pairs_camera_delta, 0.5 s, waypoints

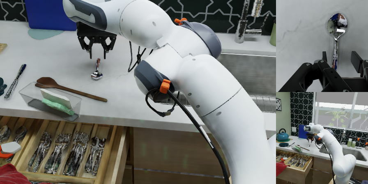R -153 -138 1310, -5 75 65, -100 -2 -4, 49. Camera 1002, 0 -80 -61

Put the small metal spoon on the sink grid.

position x=-11 y=+36 z=+46 rotation rx=+1.3 ry=+0.2 rz=-1.8 grip=-12
